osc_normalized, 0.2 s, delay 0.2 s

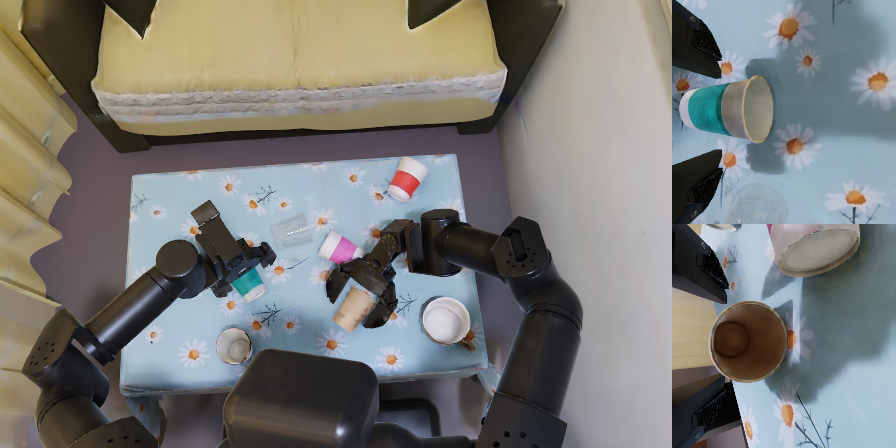R 296 -60 39, -51 45 -73, -66 -76 0, 82. L 400 159 38, -4 -3 -100, 53 -85 1, 82. Camera 73 -36 1298, 33 -1 -94, -7 -100 -1

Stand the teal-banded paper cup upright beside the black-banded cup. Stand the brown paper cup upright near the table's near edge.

[-0.008, 0.005, -0.029, 0.000, 0.000, 0.000, -0.99, 0.001, 0.002, -0.026, 0.000, 0.000, 0.000, -1.00]
